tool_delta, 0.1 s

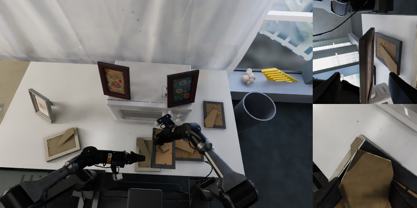R 33 808 204, -51 86 7, 75 40 52, 60. L -62 800 98, 94 33 0, -33 94 8, 58. Camera 992, 2 90 43, 100 -2 0

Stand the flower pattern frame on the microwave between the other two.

R500500500500500500460 L507505500500503498500
